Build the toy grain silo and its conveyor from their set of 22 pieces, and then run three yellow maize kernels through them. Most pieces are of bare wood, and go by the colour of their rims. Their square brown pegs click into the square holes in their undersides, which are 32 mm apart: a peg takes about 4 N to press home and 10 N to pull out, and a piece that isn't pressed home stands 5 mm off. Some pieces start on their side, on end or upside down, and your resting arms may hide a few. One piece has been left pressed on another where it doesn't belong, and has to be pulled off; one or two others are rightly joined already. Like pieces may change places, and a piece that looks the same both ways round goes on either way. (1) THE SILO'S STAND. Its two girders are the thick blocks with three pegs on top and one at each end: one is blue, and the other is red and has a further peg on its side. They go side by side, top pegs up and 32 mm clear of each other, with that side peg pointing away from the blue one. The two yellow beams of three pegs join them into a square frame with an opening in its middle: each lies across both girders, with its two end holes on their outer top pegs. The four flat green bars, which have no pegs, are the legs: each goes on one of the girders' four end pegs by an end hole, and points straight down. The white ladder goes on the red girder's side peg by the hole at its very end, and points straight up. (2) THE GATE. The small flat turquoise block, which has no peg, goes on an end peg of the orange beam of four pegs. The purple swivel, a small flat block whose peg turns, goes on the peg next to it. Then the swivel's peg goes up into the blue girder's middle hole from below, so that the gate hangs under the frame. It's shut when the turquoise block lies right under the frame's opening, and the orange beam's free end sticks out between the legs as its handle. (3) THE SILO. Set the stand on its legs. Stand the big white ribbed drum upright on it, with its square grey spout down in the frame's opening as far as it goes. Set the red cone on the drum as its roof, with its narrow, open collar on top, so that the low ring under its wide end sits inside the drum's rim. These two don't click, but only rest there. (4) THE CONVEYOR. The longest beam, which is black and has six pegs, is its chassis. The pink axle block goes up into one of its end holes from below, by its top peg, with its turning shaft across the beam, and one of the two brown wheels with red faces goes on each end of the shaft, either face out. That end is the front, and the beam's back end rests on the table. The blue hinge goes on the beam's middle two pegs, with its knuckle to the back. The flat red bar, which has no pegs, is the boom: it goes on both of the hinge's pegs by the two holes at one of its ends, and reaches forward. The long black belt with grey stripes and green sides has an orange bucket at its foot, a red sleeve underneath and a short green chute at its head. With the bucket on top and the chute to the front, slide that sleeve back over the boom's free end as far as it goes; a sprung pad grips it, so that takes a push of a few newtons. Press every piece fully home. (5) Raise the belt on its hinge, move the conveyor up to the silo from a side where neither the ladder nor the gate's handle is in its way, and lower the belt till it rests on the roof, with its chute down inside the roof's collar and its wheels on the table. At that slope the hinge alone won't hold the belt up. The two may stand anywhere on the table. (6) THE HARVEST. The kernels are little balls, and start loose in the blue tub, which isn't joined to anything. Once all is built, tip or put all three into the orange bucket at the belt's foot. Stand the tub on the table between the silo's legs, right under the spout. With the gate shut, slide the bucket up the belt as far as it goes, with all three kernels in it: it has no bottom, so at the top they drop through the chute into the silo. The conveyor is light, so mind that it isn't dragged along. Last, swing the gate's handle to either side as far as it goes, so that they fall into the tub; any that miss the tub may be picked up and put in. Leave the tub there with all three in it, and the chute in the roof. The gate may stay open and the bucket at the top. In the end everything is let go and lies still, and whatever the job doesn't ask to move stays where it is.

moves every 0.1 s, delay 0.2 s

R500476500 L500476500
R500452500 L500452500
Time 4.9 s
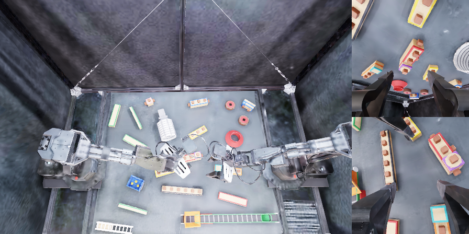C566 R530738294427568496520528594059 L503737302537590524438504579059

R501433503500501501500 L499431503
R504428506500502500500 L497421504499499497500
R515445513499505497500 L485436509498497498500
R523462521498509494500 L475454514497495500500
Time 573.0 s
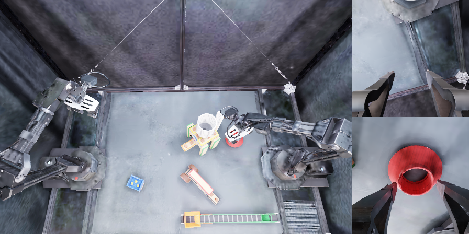C566 R571756333499600500586500551058 L404706344500600498406501534055

R499500503500500501500
R497497504
R496497504501500501500
R497497504
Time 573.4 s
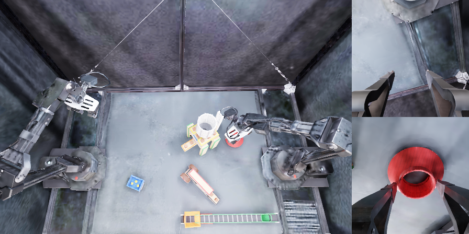C566 R571757333499600500586501551058 L404706344500600498406501534055

R498498504
R498498503
R498498503
R498498503
R499499502
R499499502
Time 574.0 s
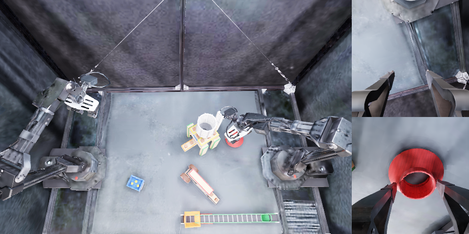C566 R571757333499600501586501552058 L404706344500600498406501534055

hold
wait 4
R500500500500500500460
R500500500500500500460
R500501500500500500460
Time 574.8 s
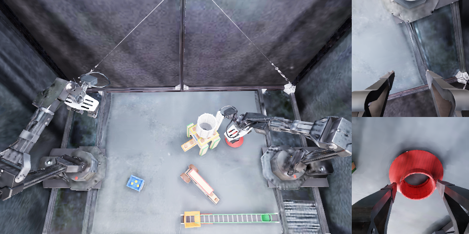C566 R570757334499600501586501551054 L404706344500600498406501534055

R500501499500500500460
R501501499500500500460
hold
hold
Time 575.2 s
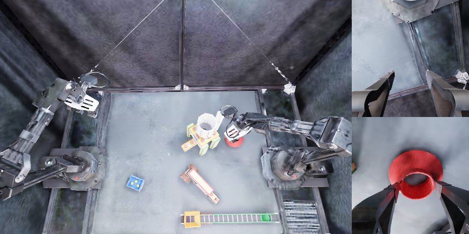C566 R570757334498600501586501551050 L404706344501600498406501534055

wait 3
R500479499
R500458499
R496439500500499500490
R494432501
R491429500500498501490
R491428500501497501490
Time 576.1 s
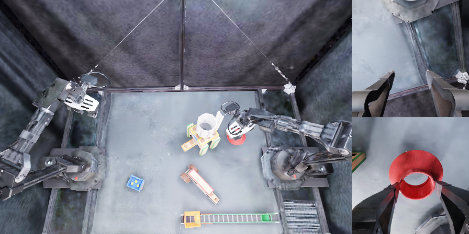C566 R570743334499600501586501551050 L404706344501600498406501534055

R491428499501497501490
R491428498500497500490
R491428498
R491428498500497501490
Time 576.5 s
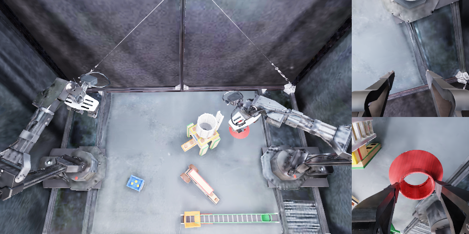C566 R568720334499600501585501553050 L404706344501600498406501534055

R489429498500496501490
R487431497500496500490
R479433497500493500490
R472437496500491500490
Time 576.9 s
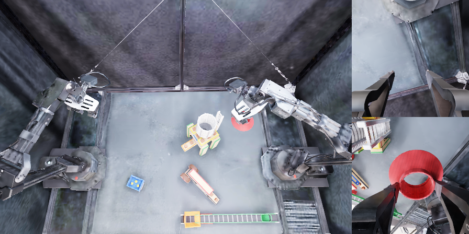C566 R565695334498600501584501555050 L404706344501600498406501534055

R465459496500489501490
R460480496500488501490
R458492496500488500490
R469495495500490500490
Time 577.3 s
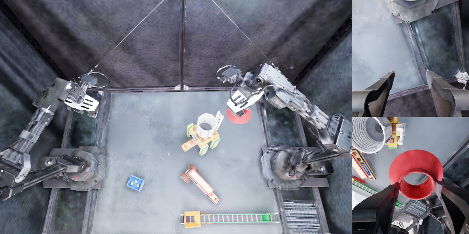C566 R555678334498600501578501563050 L404706344500600498406501534055

R470500495501490501490
R467505497501490501490
R462508497501489501490
R472505496500491501490
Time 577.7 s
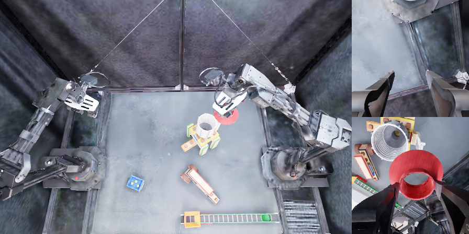C566 R543678334498600501570501571050 L404706344500600498406501534055

R478507496500493501490
R482509497500494501490
R483510496501494501490
R486508496501495501490
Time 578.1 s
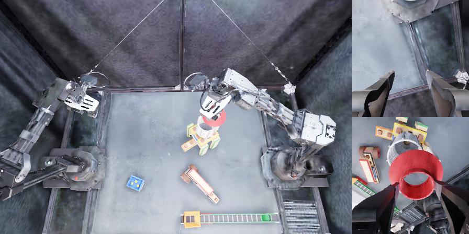C566 R534682334499600500564501577050 L404706344500600498406501534055

R491504495500496502490
R496504496
R499505496
R501506497
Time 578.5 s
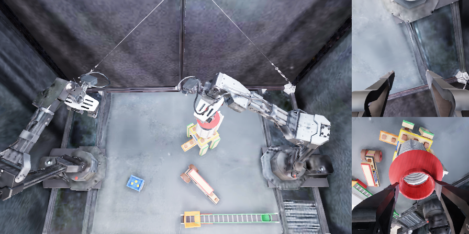C566 R529686334498600501561501580050 L404706344500600498406501534055

R501504496
R502502496
R503501496
R503498495
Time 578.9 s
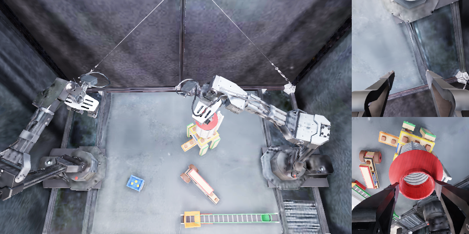C566 R528691334499600500560501580050 L404706344500600498406501534055

R503494495
R503492495
R503492496
R503492496
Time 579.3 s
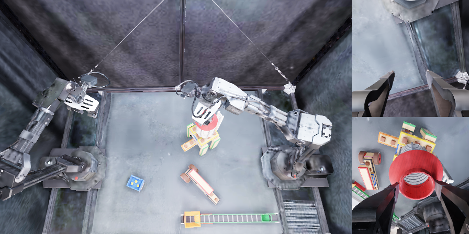C566 R528693334499600500560501580050 L404706344500600498406501534055

R503492495
R502494496
R501496497
R500498498
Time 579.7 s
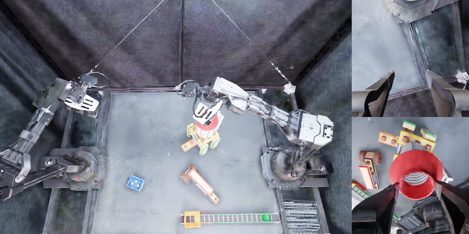C566 R529691333497600500560501580050 L404706344500600498406501534055

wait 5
R500502500501500500490
R501504499
R501505499
R501505500
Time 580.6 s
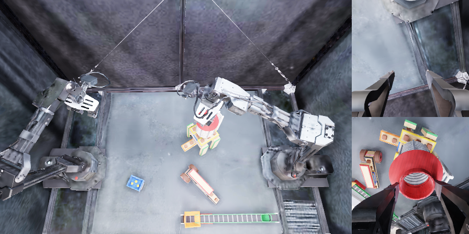C566 R529691332497600501559501581050 L404706344500600498406501534055

R501504501
R501503501
R501503500
R501502501
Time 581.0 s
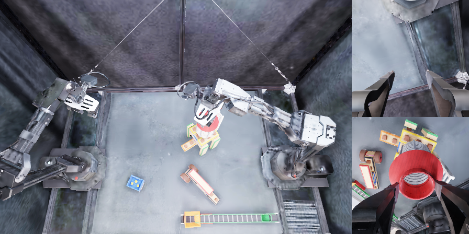C566 R529691332497600501559501581050 L404706344500600498406501534055

R501503500
R501506501
R500506500
R500506501
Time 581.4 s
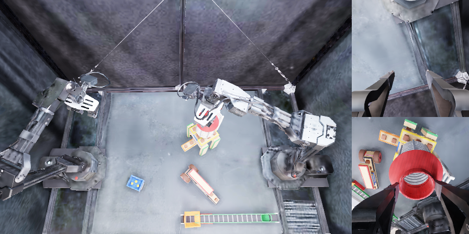C566 R529692332497600501559501581050 L404706344500600498406501534055

R500506500
R500506500
R500506500
R500507501
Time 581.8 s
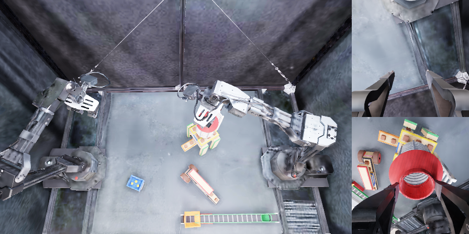C566 R529694332497600501559501581050 L404706344500600498406501534055

R500507501
R500500500500500500490
hold
hold
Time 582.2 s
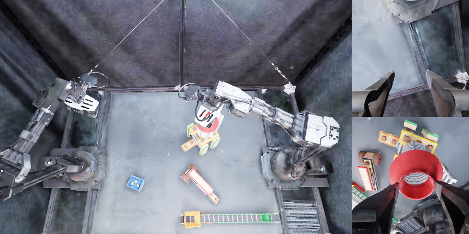C566 R529694332496600502559501581050 L404706344500600498406501534055

hold
R500501500500500500514
R499501500500500500510
R498500501500500500509
R497499501
